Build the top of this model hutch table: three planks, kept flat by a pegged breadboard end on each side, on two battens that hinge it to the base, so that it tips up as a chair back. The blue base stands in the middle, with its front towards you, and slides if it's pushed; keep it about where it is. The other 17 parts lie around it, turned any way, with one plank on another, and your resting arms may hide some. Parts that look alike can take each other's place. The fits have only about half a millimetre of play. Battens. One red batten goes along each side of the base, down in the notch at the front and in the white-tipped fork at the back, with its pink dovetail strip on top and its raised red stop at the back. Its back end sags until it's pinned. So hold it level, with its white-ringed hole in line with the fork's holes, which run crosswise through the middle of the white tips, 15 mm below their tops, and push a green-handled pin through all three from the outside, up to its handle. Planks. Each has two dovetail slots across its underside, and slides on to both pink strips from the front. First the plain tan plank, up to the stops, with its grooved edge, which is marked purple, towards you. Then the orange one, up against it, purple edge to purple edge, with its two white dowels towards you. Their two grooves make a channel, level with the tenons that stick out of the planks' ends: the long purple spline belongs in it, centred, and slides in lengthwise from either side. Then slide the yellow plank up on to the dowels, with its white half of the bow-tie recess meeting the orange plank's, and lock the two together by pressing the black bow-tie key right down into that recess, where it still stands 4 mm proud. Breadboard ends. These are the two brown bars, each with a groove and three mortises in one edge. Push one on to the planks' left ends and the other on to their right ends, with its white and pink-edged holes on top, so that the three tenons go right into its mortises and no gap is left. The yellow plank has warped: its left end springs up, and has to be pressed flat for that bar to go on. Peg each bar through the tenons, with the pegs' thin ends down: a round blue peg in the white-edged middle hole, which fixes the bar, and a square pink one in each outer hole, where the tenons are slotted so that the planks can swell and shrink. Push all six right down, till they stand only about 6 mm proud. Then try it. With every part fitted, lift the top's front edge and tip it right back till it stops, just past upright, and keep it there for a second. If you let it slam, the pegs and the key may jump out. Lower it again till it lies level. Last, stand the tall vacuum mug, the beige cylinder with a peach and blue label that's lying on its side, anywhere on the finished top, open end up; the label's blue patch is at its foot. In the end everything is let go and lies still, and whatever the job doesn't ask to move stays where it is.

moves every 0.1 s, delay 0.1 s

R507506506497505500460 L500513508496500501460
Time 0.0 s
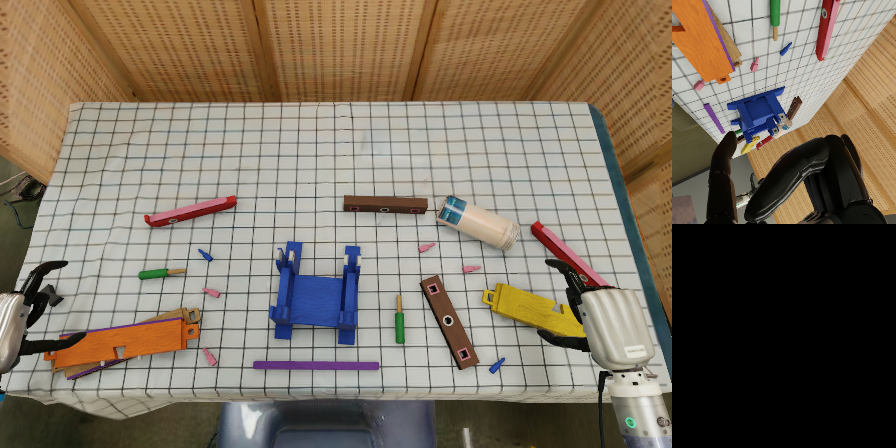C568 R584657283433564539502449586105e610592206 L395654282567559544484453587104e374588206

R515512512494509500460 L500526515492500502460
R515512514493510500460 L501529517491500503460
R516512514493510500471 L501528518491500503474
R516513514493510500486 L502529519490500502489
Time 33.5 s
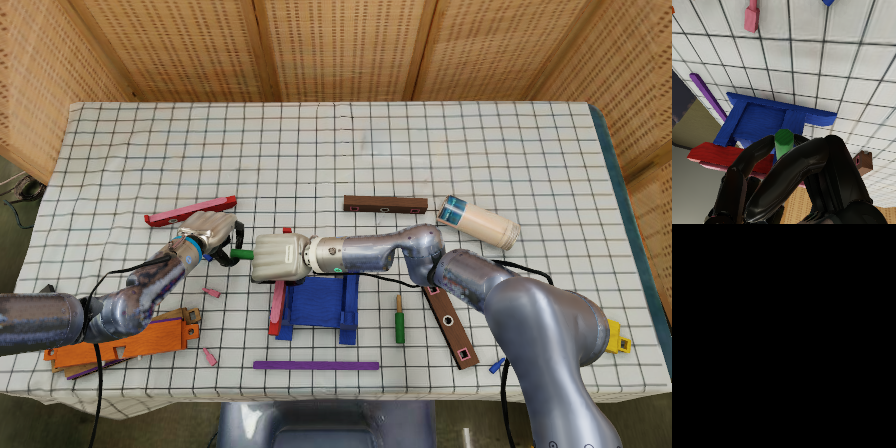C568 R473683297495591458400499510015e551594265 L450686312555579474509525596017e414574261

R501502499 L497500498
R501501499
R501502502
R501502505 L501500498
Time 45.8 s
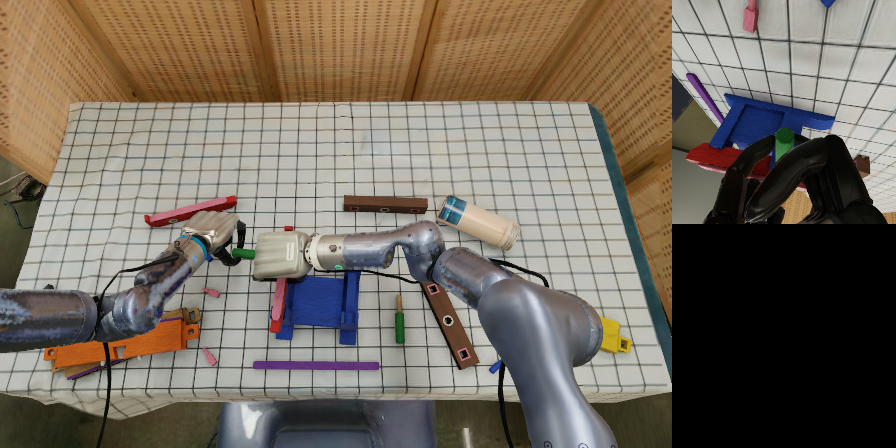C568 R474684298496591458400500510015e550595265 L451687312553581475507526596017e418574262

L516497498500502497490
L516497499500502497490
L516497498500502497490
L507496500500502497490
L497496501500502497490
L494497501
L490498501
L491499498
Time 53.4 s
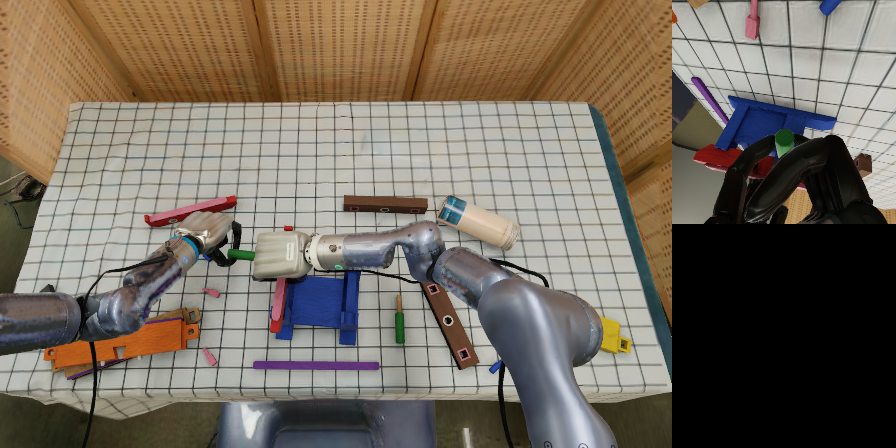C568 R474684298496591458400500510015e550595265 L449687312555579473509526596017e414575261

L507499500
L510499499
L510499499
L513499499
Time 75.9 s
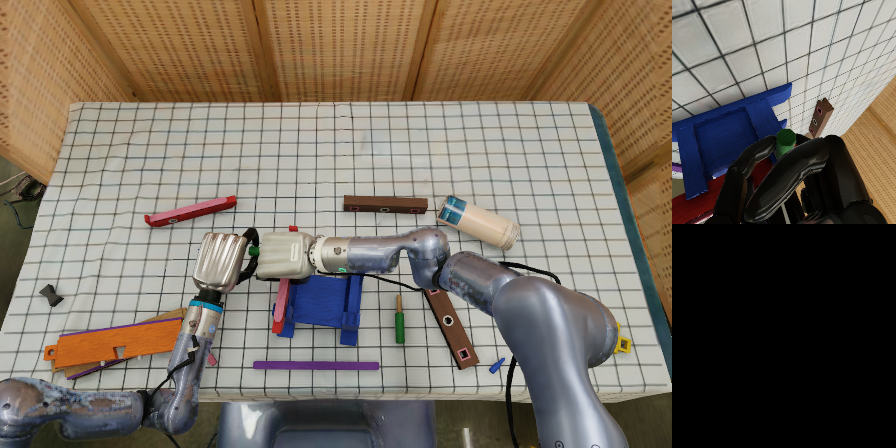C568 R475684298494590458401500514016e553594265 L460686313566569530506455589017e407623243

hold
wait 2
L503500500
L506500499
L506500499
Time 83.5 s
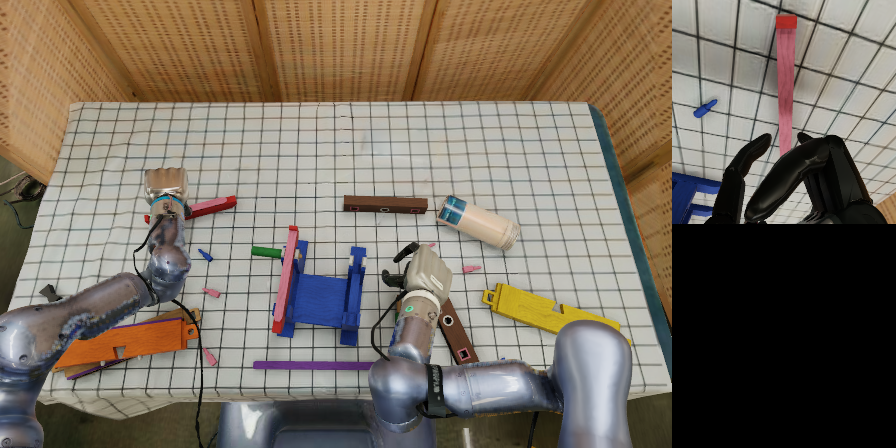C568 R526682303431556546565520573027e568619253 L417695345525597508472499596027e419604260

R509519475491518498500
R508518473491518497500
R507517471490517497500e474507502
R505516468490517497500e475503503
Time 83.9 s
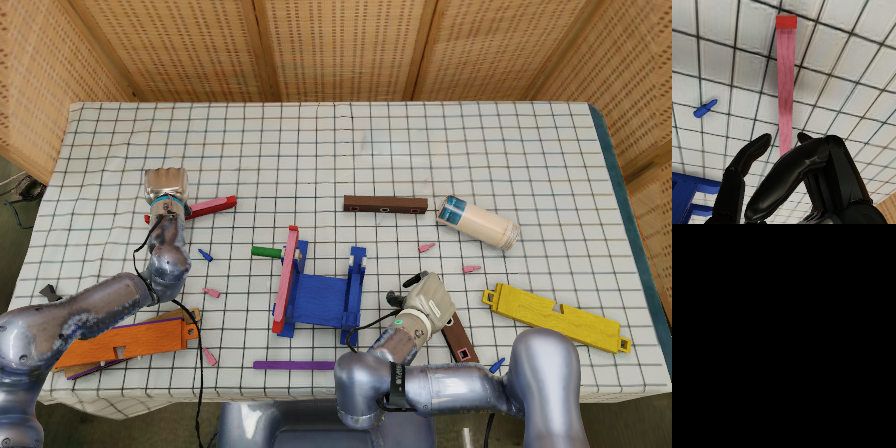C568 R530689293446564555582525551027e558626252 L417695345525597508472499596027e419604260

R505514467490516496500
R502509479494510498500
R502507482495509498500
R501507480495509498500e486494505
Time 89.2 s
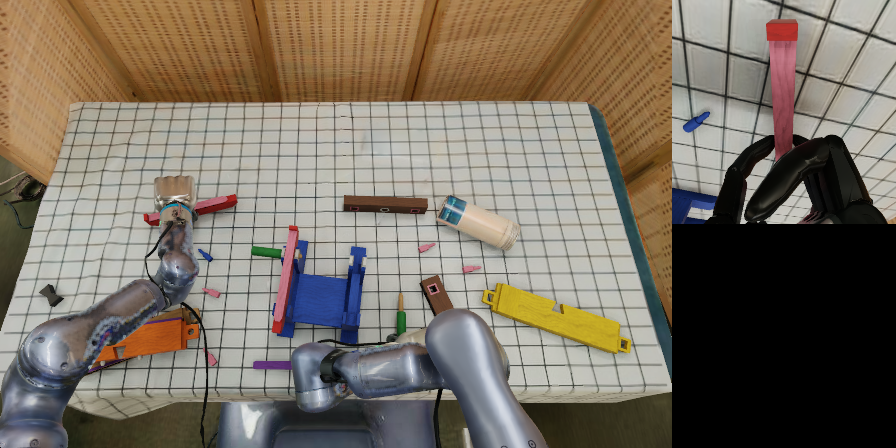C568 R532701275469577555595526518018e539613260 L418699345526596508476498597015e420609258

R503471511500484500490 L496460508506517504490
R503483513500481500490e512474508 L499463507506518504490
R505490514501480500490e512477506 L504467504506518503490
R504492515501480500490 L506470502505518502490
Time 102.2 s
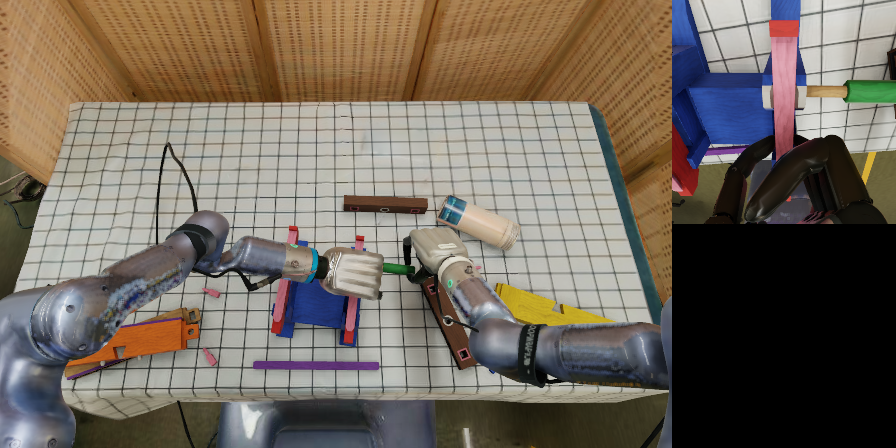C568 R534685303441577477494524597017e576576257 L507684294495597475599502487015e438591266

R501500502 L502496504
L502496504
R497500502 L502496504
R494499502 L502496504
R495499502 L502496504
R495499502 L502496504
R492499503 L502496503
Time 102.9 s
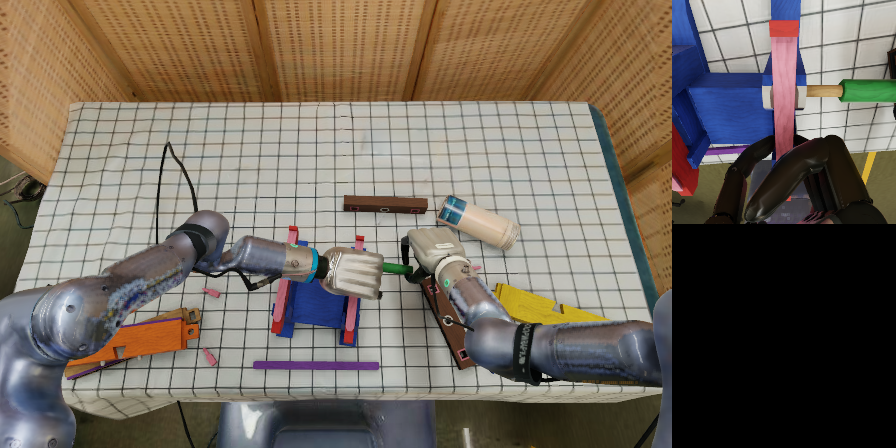C568 R533685303441577477495524597017e575576257 L507684294495597475599502487015e438591266

R490498503 L502496503
R488497503 L502497503
R490497502 L502497501
R490497502 L503497501
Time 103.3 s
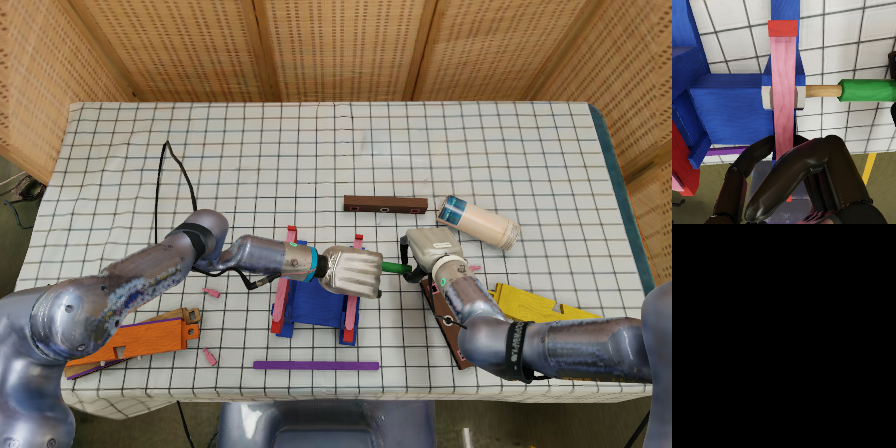C568 R533685304442578478496525597017e573577258 L507684295495597475599502487015e438591266

R491497501 L503497500
R491497501 L503498500
R491497501 L503498500
R491497501 L502498500
R491497501 L502498500
R491497501 L502498500
R491497501 L502499500
R491497501 L502499499
R491497501 L502499499
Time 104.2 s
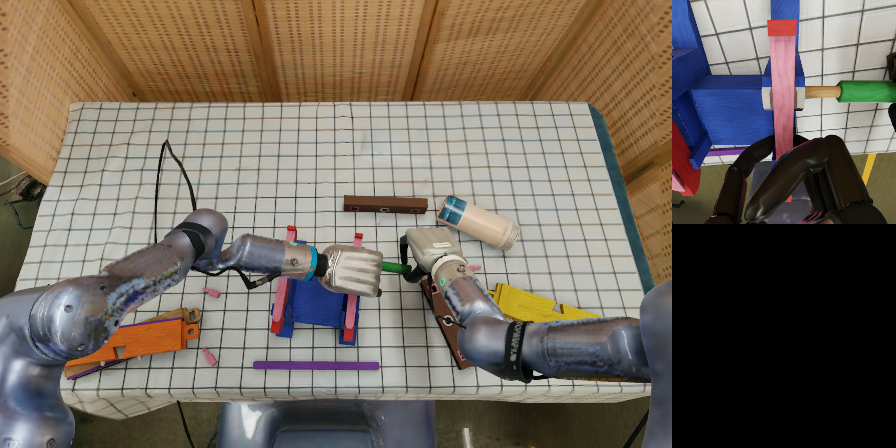C568 R533685304442578478496525597017e573577258 L507683295495597476599502487015e438591266

R491497501 L502499498
R491497501 L502499498
R491497501 L502500498
R494497501 L502500498
R497497501 L501499498
R500496501 L501500498
R503497501 L501500498
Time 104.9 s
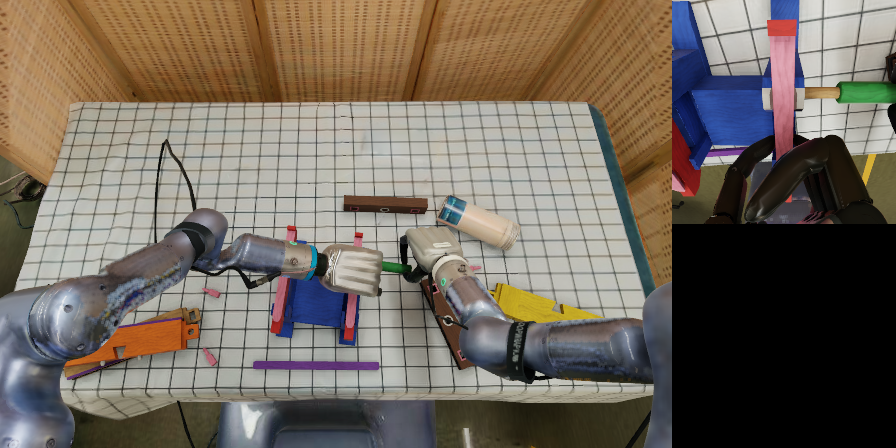C568 R533685304442578477495524597017e574577258 L507683295495597476599502487015e438591266

R505498501 L501500498
R503498501 L501500497501500499490
R501498501 L501500497503500499490
R500497502 L501500497503500499490
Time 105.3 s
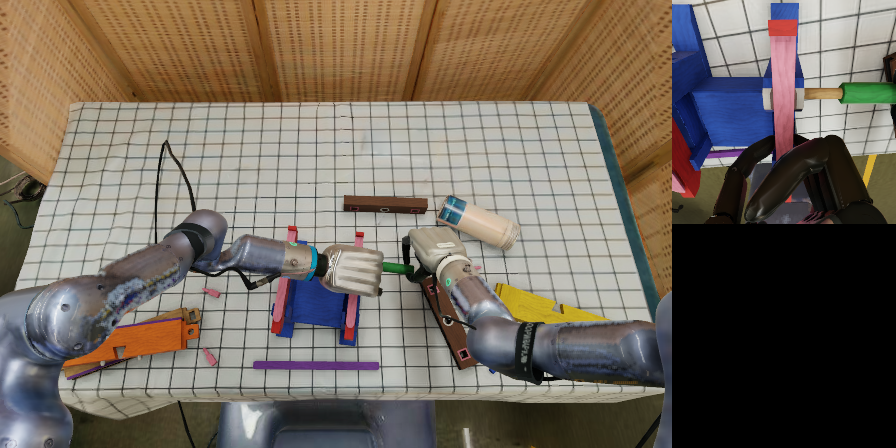C568 R534685303441577477494525597017e575576257 L507683295496598479599502487016e437590266

R500498502 L502499497503500499490
R500498502 L502499496
R500498502 L501499496
R500498502 L501499497
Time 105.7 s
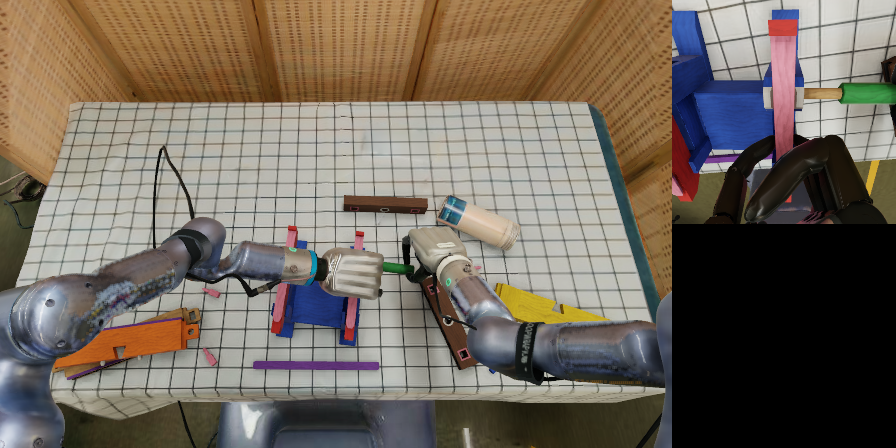C568 R534685303441577477494525597017e575576257 L507683295496598483599502487016e435589266

R500498502 L501499497
R500498502 L501499496
L501500496
L501500497
L501500497
L501500497
L501500497
L501500497
L501500497
L501500497
L501500495
L500500494
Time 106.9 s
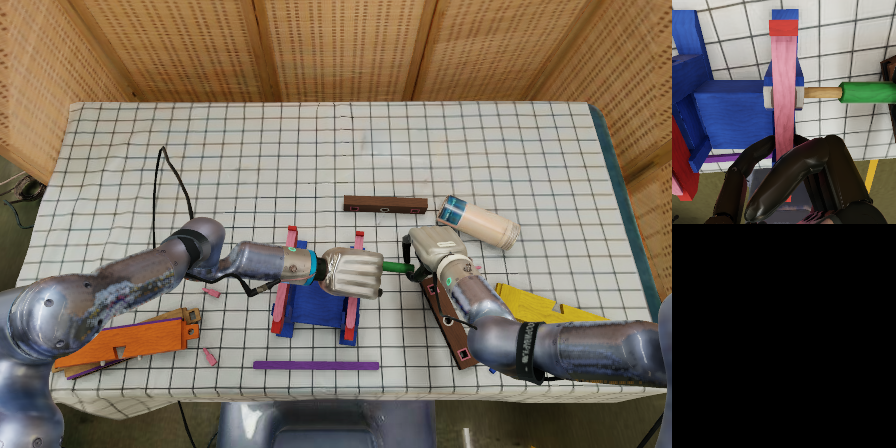C568 R534684304441577477494524597017e575576257 L507683295496598483599502487016e435589266

L500501494
L500501495
L500501495
L500501495
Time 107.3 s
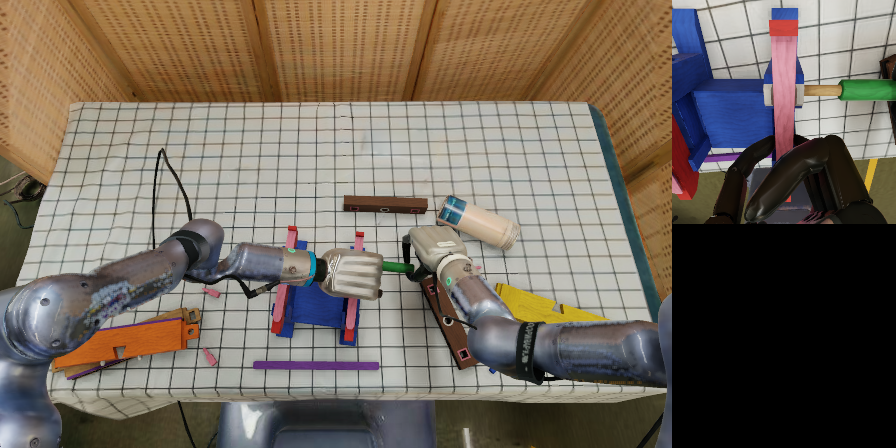C568 R534684304441577477494524597017e575576257 L507682295497598483599501488016e434589266

L500502496
L500502496
L500502496
L500502496
L500502496
L500502496
L500502496
L500502496
L500502496
R501501498 L500503495
R501501497 L500504494
R501501497 L500504494
R501501497 L500504494
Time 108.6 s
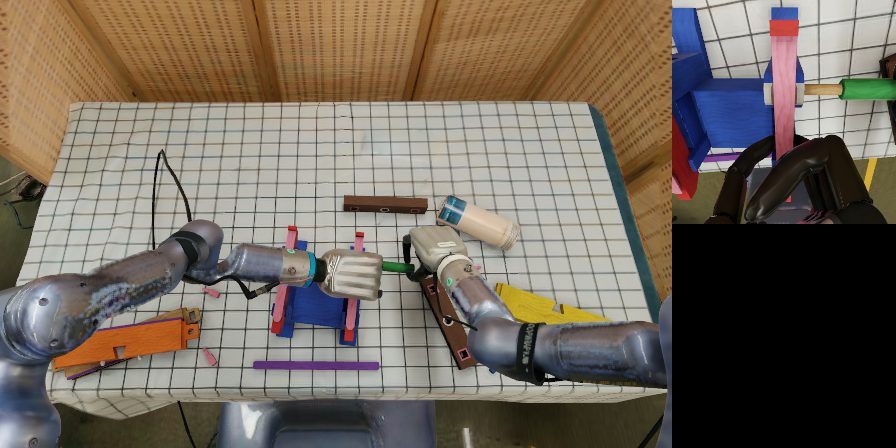C568 R534684304441578478494524597017e575576257 L507682295497598483599501488016e434589266

R498501498 L500503495
R494502498 L500503495
R492502499 L500504494
R492501499 L500504494
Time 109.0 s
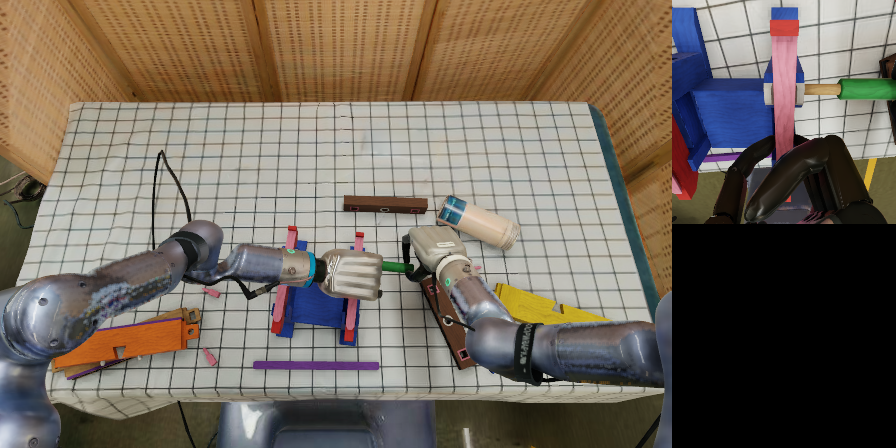C568 R533684304441578478495523597017e575576257 L507683295497598483599501488016e434589266

R493501498 L500503495
R493501498 L500503495
R495501498 L500503495
R496501498 L500503495
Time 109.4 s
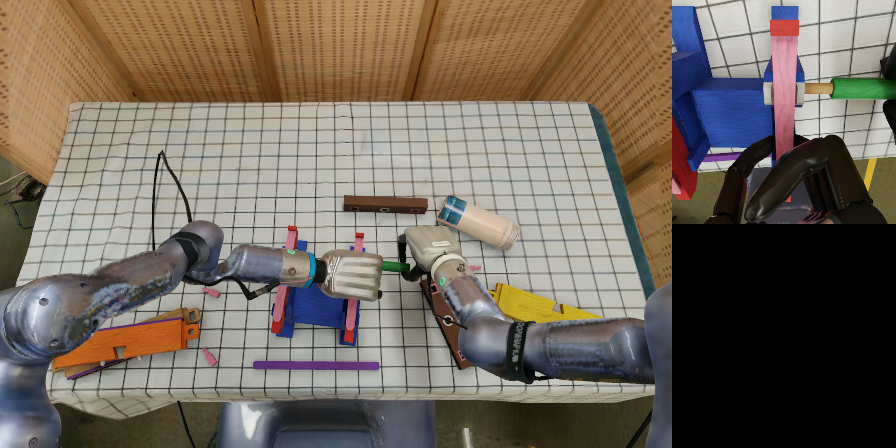C568 R532684304441578478495524597017e573576258 L507683295497598483599501488016e434589266

R496502498 L500502495
R496502498 L500502495
R497501498 L500502496
R499501498 L500502496
R499501498 L500502496
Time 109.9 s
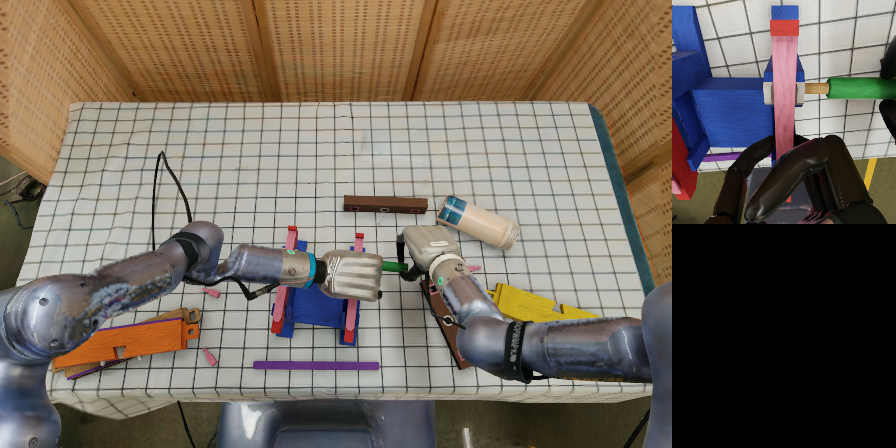C568 R531684304441578478495524597017e573576258 L507683294497598483599501488016e434589266

R499501498 L500502496
R499501498 L500502496
R499501498 L500502496
R499501498 L500502496
L500502496
L500502496
L500502496
L500502496
R497500499 L500502496500500500514
R494500500 L500502496500500500511
R495500500 L500502496499500501506
R494500501 L499503496
R492500501 L499503496
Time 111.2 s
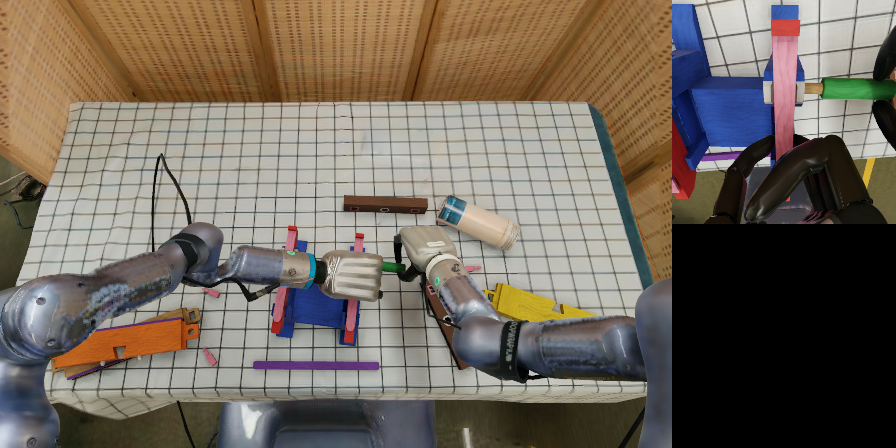C568 R529684304441578478494524597017e571577259 L508683294497598482599501489016e434589266

R494500501 L499503496
R494500501 L499503496
R493500501 L499503496
R494500501 L499503496
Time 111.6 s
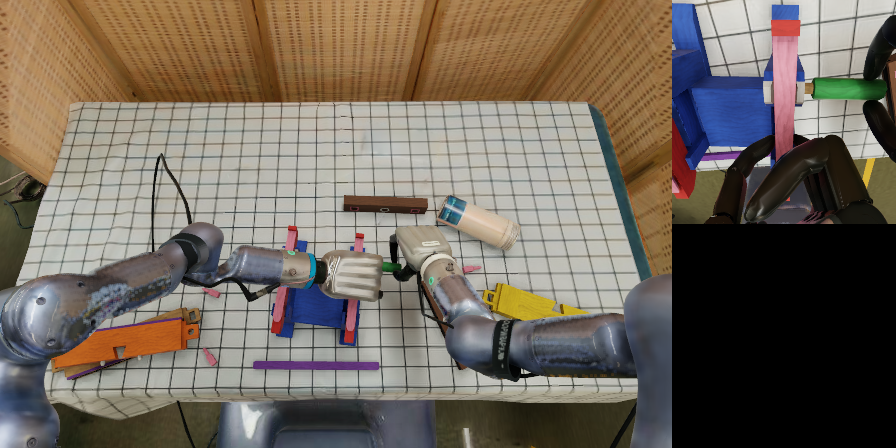C568 R527685304441578478494524597017e570577260 L508683294497598482599501489017e434589266

R497499501 L499503496
L499503496
L499503496
L499503496
L499503496
L499503496
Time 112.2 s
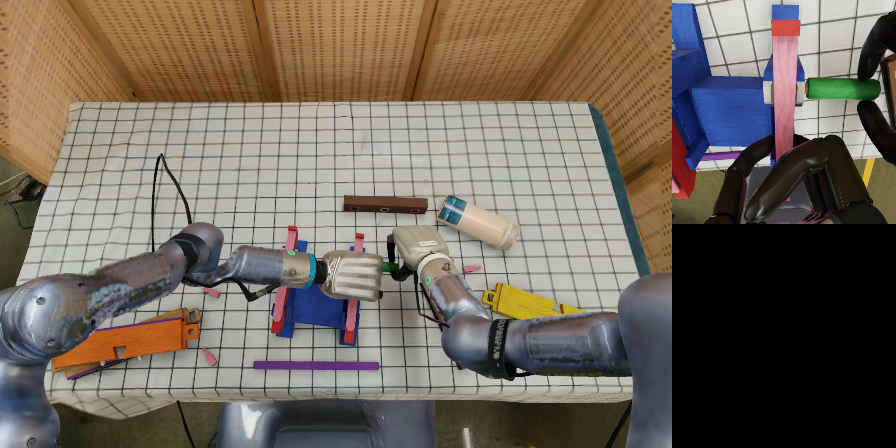C568 R527684304441578477494524597017e569577260 L508683294497598482599501489017e434589266

L499503496
L499503496
L499503496
L499503496
L499503496
L499503496
L499503496
R497500501 L499503496
R494500501 L499503496
R494500501 L499503496
R496500501 L499503496
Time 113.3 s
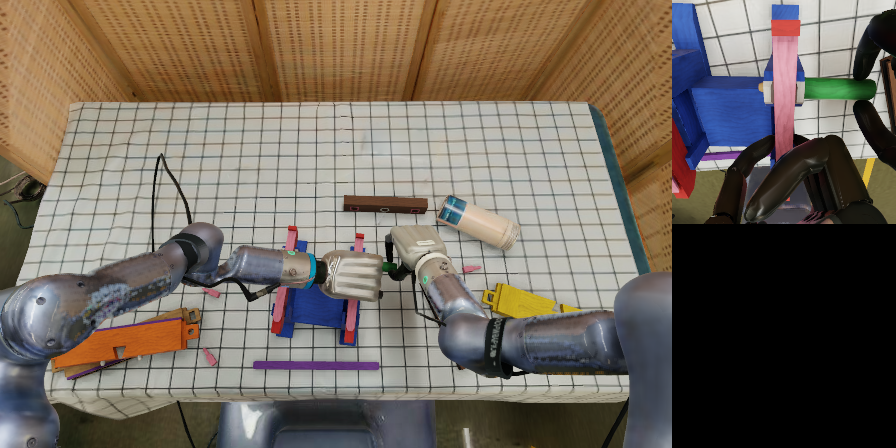C568 R526684304441578477495524597017e568577260 L508683294497598482599501489017e434589266

R496500501 L499503496
R496500501 L499503496
R496500501 L499503496
R496500500 L499503496
R496499500 L499503496
R496499500 L499503496
R496499500 L499503496
R496499500 L499503496
R496499500 L499503496
R496499500 L499503496
R496499500 L499503496
R496499500 L499503496
R496499500500499501522 L499503496500501501513
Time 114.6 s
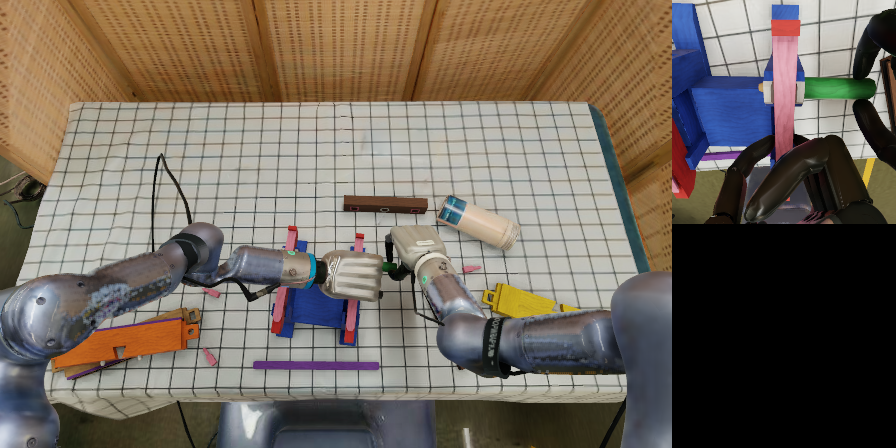C568 R526685305441578478495524597017e568577260 L508683294497598482599501489017e434589266

R496499500500499501522 L499503496500501501513
R496499500500499500511 L498496497500502501508
R503500503 L498489500
R505501502 L498491502
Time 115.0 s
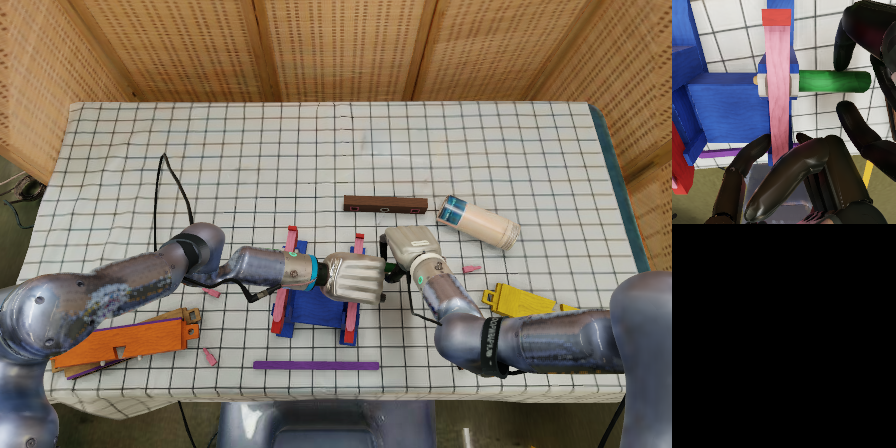C568 R523684304441577476493525597027e568576260 L508681293497598482599500487026e434587266

R509495501 L497491503
R511488501 L497488502
R511485500 L497485503
R511486499 L496485504
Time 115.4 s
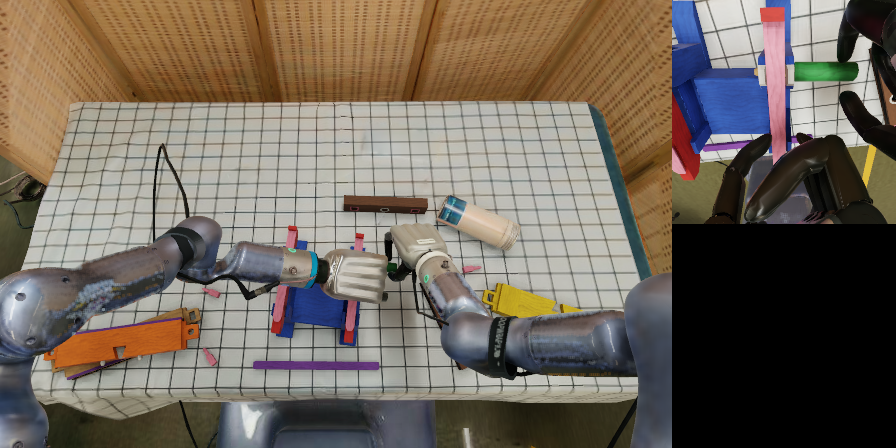C568 R526681304441577477494524597027e569573259 L509675292498598481599500486026e434583266

R507492499 L496492504
R504497501 L496498504
L496503503
L496502504
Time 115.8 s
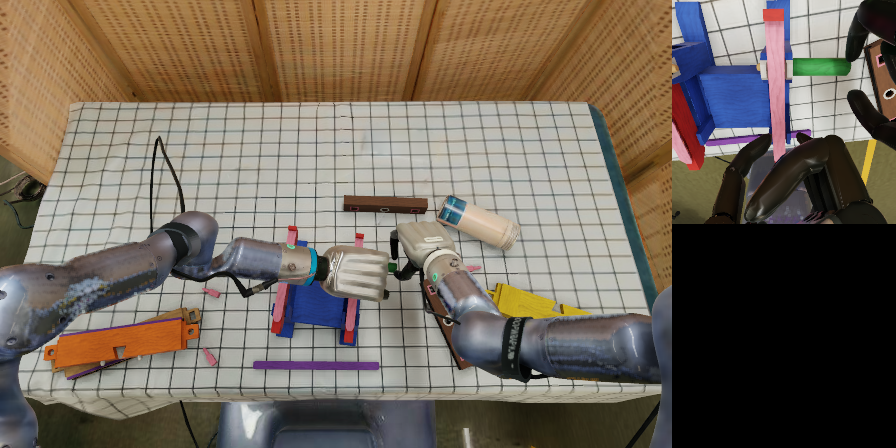C568 R528679304441577476494525597027e570571258 L509672292498598481599500487026e433580266

R502499501 L496502504
R502499501 L496503504
L496502503
L497502502
L498501501
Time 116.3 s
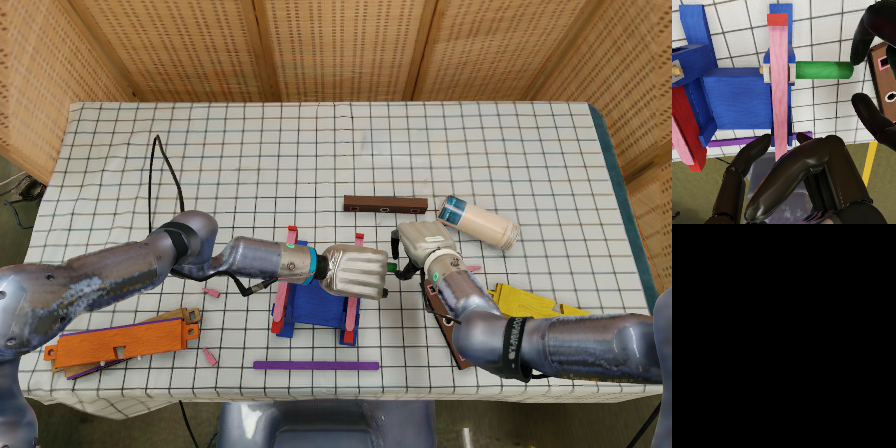C568 R528679304441578477494524597027e570571258 L508673293497598482599501487026e433580266

hold
hold
hold
R507494498 L492496499499496500540
R514489496501500500500 L485491498499493499540
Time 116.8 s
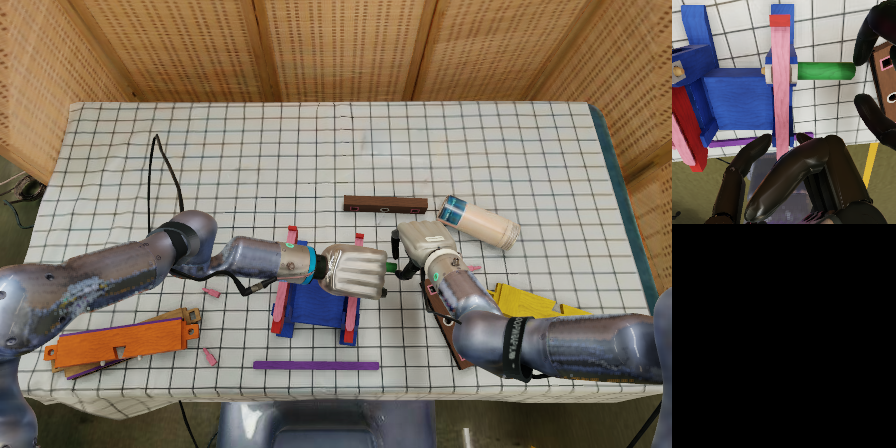C568 R529678304441577476494525597027e573570256 L507673293497598482599501489044e430579265

R526489493503499499500 L477492497498490498531
R532491490504498499500 L471495495498487498515
R530492491504499499500 L472498495498488498508
R529493490504499499500 L474498494497488498500
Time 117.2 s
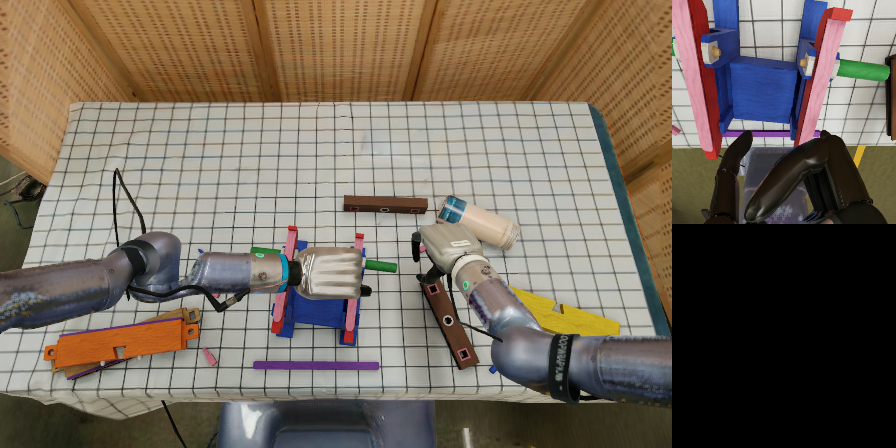C568 R539674301443579479492521598027e580567251 L497671292501598481600499502071e420576263

R531493489504498499500 L474499494497487497500
R533493489504498499500 L473499493497487497500
R532492489504498499500 L472500494497487498500
R532492488504498499500 L472499494497487498500
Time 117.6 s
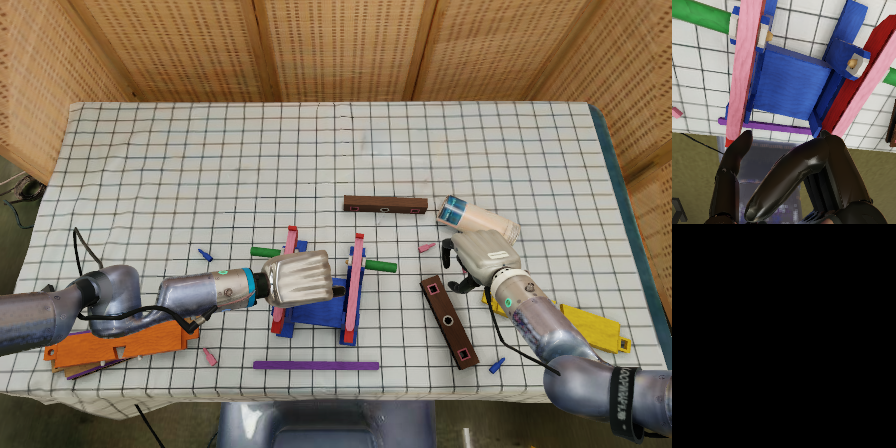C568 R553671296445581482489515598027e591565240 L485671289508597479598496521071e405577256

R533493489504498499500 L472500494497487497500
R533493489504498498500 L473500494498487497500
R535493490505498498500 L473501494498487497500
R534492490505498498500 L473501494497487497500
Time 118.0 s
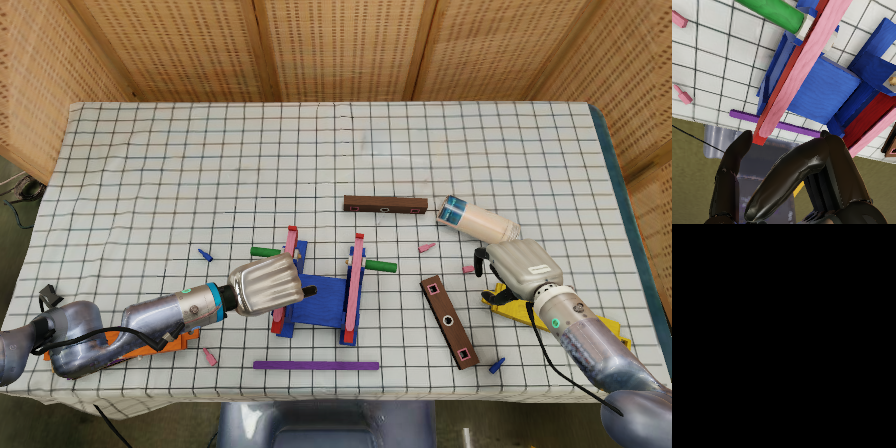C568 R566668291446583485487509599027e598563229 L473672287515597479592494538071e394579248

R536493489504498497500 L472501495497487497500
R535492490504497497500 L473500495498487497500
R535493490504497497500 L473501495498488498500
R535492490505497497500 L473501495498487497500
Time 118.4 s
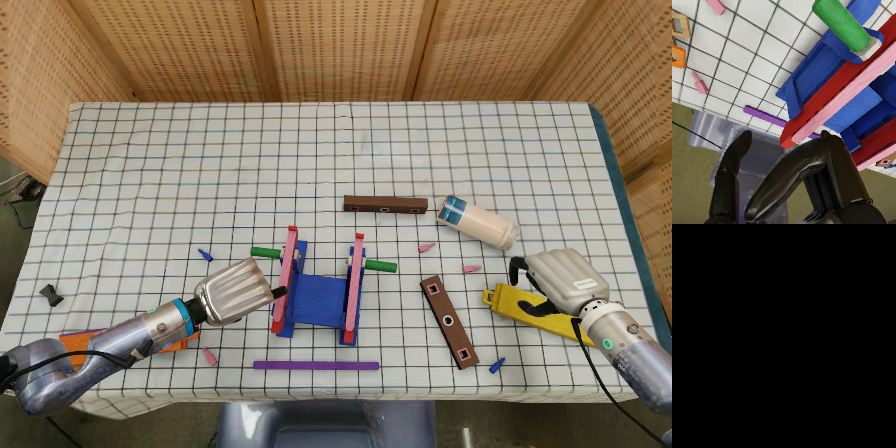C568 R578665287448584488484505599027e601562220 L463673284520596479585493552071e387581240

R536492490505498497500 L471502496499487497500
R536494489505498497500 L472504494498487498500
R521496493503498499500 L469504495498486498500
R507499497 L467505494497485497500
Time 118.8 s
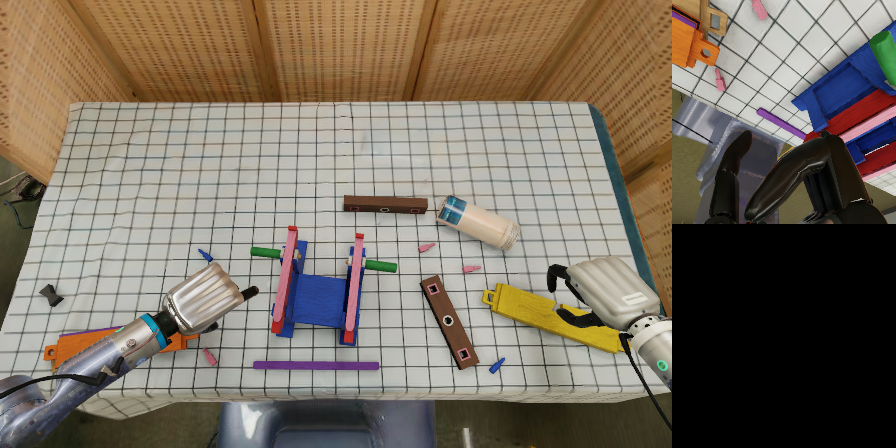C568 R592662283451587492482499598027e603562215 L450674282528594481572492569071e381582230

L473505495498488498500
L473505495499488498500
L469505495499486497500
L471506495498488498500
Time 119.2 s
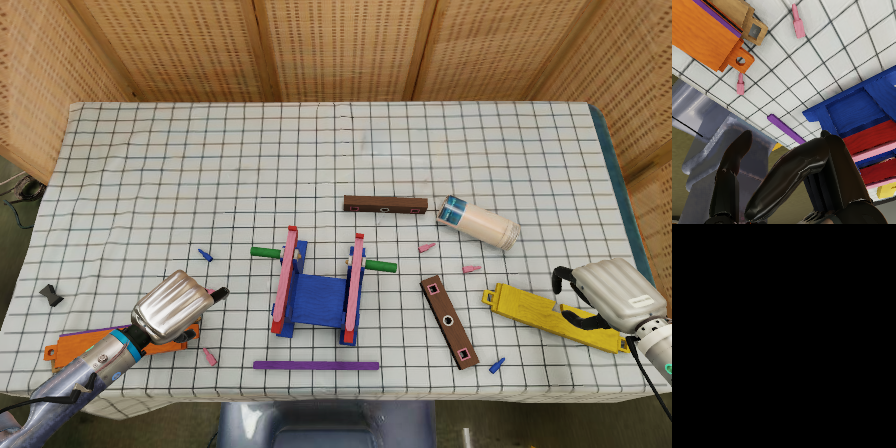C568 R592662283451586491481499598027e603562215 L438677280534593485558492581071e378583223

L471506495498488498500
L468507495498486498500
L473508495498488499500
L474507496499488498500
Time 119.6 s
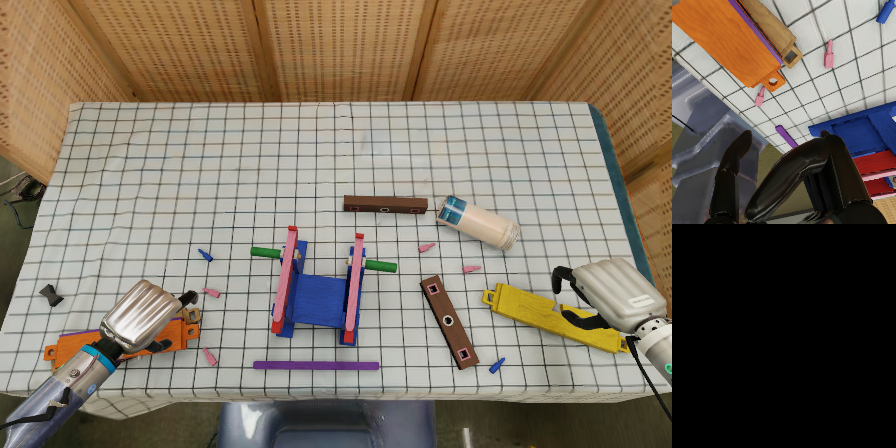C568 R592662283450586491481499598027e603562215 L428679277538592487545493589071e376583217

L470508495499486497500
L472508495498488498500
L473508495498488498500
L469509495499486498500
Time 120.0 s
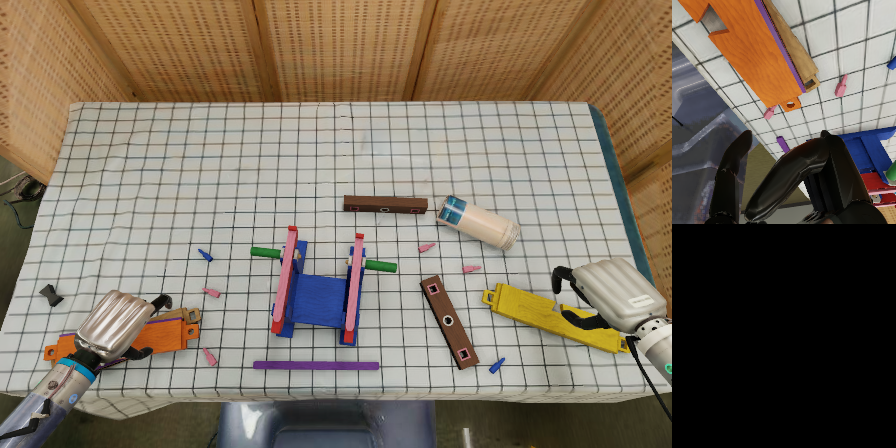C568 R592662283450586491481499598027e603562215 L417682275543590492529494595071e375585212

L471509495499488499500
L473509495498488498500
L470510496498486498500
L472509496499488499500
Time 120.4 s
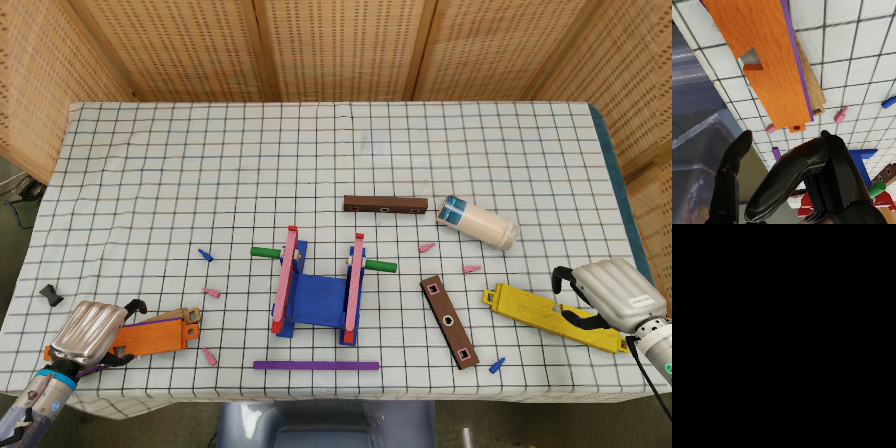C568 R592662283450586491481499598027e603562215 L405686273546589498511497599071e374587208

L476508497500489498500
L478507498499490498500
L480507498499491499500
L484505499500493499500
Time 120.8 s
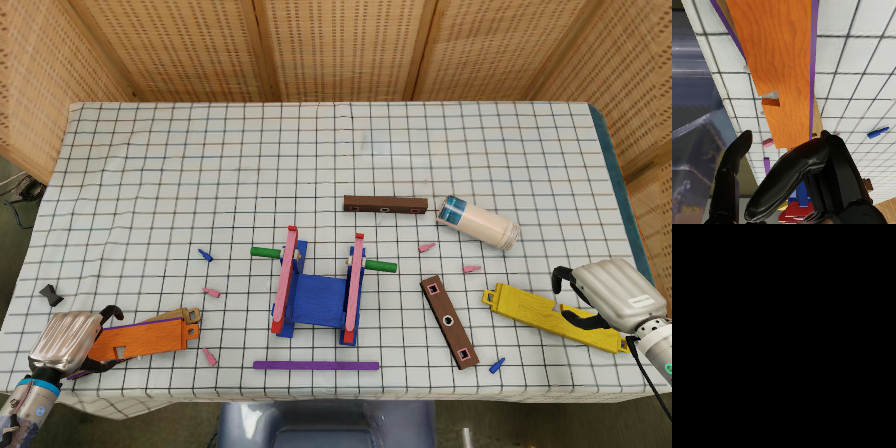C568 R592662283450586491481499598027e603562215 L394690271548588504495499600071e374589205

L489504499500495499500
L492505501500496500500
L495505501500497499500
L495505501
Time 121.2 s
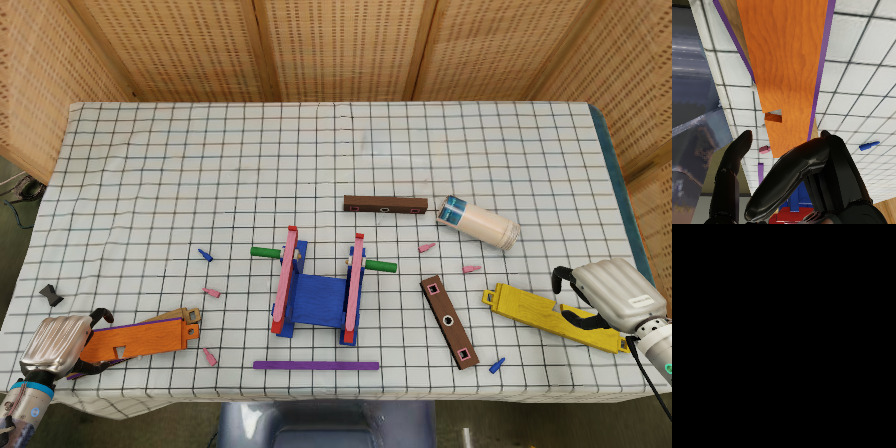C568 R592662283450586491481499598027e603562215 L391692270549587506489500599071e374591204

L495505501500498500500
L496506500
L496506500500498499500
L496505500
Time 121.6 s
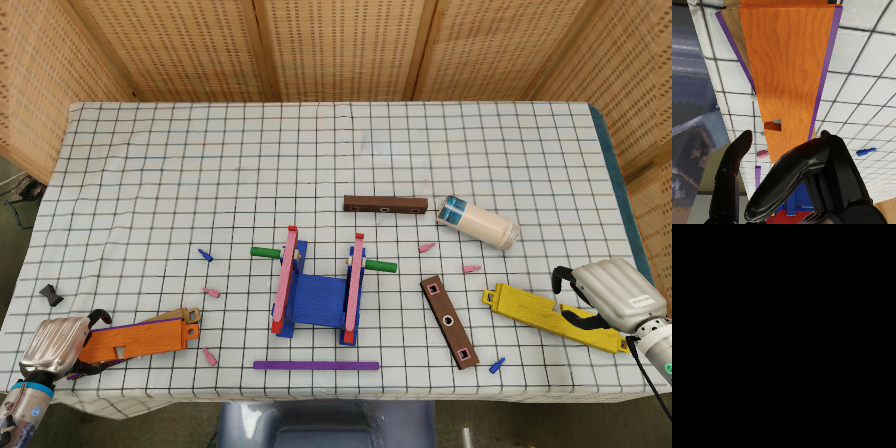C568 R592662283450586491481499598027e603562215 L388695270549587507486500599072e375592204

L499502500
hold
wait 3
L500505500
L500509500
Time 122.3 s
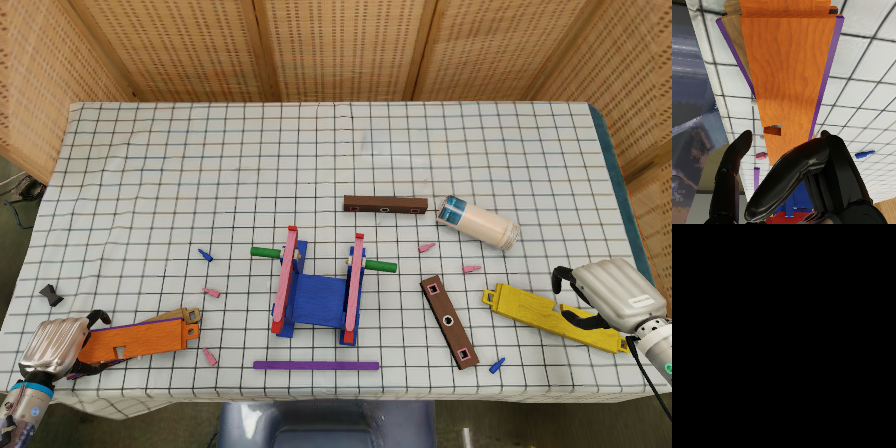C568 R592662283450586491481499598027e603562215 L388695270549587507486500599072e375593204

L501510500
L501508501
L501507501
L501507501
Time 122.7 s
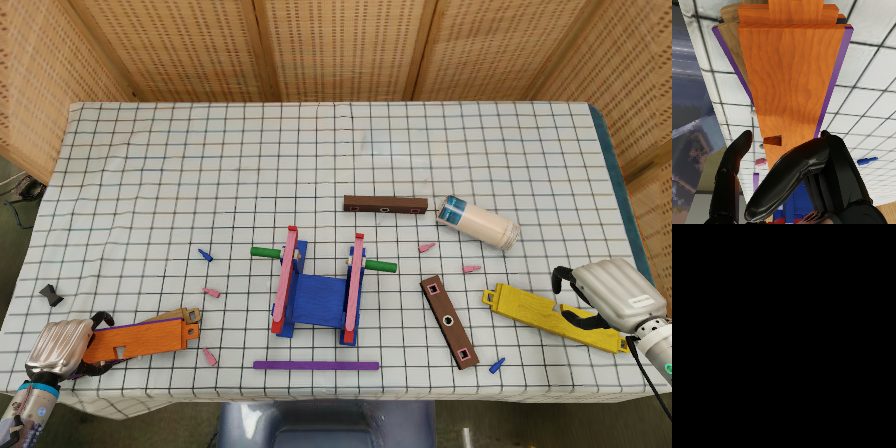C568 R592662283450586491481499598027e603562215 L388699269549587507486500599072e375597204

L501505501
L501504501
L501504501
L501503501
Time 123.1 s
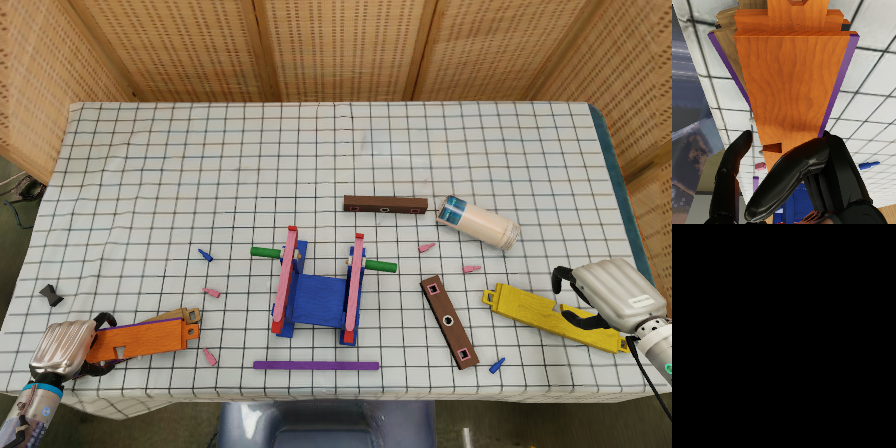C568 R592662283450586491481499598027e603562215 L388701269549587507486500599072e376599204

hold
hold
hold
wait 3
L500499500500499500471
